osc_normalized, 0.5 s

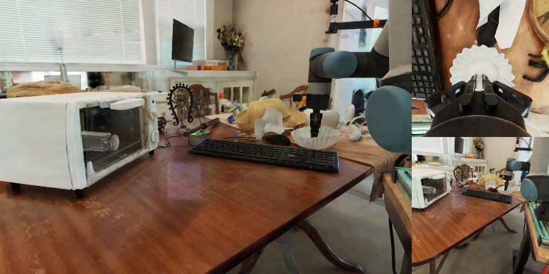R 307 -360 37, 0 0 -100, 1 -100 0, 13. Camera 275 624 258, 41 -88 -23, -91 -42 0

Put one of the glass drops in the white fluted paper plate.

[0.000, 0.004, 0.173, 0.000, 0.000, 0.000, 0.17]
